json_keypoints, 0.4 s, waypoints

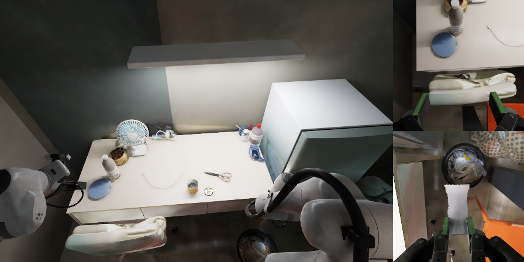R 311 -435 799, 2 0 -100, -100 -9 -2, 29. L 350 436 1124, 47 0 -88, -2 -100 -1, 91. Camera -113 -42 1866, 70 -4 -71, -7 -100 -2
{"right": {"points": [308.8, -434.6, 919.1, 335.2, -432.4, 799.5, 286.2, -436.7, 798.7]}, "left": {"points": [292.8, 436.1, 1229.5, 348.2, 380.5, 1123.1, 350.8, 491.3, 1124.3]}}

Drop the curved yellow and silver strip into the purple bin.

{"right": {"points": [314.9, -435.5, 734.6, 330.0, -434.0, 614.6, 300.0, -436.7, 614.6]}}
